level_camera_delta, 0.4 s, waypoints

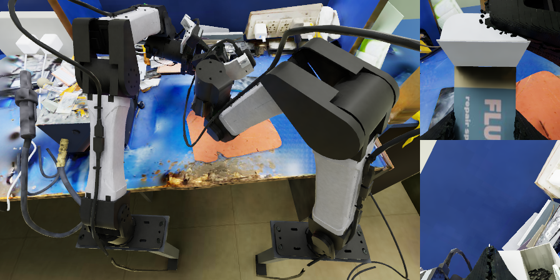R 16 344 495, 21 -11 97, 49 87 0, 2. L 2 409 517, 96 22 -18, -20 9 -97, 37. Camera 562, -2 85 53, 100 3 0

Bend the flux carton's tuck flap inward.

R508502499508494541499 L498499501500499500497
